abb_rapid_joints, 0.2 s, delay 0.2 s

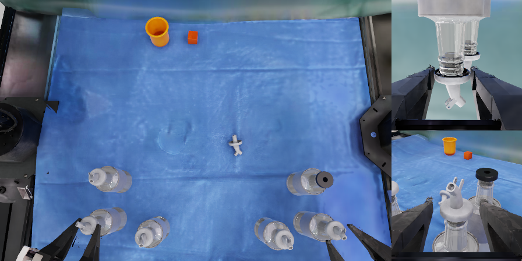R joints 71 28 19 -59 113 143, -208 -232 165, 83 56 0, 56 -83 0, 42. L joints -65 25 12 46 112 36, -197 222 157, 91 -31 -29, 32 95 1, 31. Camera -142 5 680, 24 4 -97, 1 -100 -4
T_ROB_R: MoveAbsJ [71.0,27.9,19.4,-58.6,112.7,143.0], vmax, fine, tool0;
T_ROB_R: g_MoveTo 42.0;
T_ROB_L: MoveAbsJ [-65.0,25.4,11.6,45.6,112.1,35.8], vmax, fine, tool0;
T_ROB_L: g_MoveTo 31.5;

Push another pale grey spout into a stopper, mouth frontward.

T_ROB_R: g_MoveTo 43.2;
T_ROB_L: MoveAbsJ [-65.6,24.9,9.9,45.5,113.6,36.9], vmax, fine, tool0;
T_ROB_L: g_MoveTo 42.9;
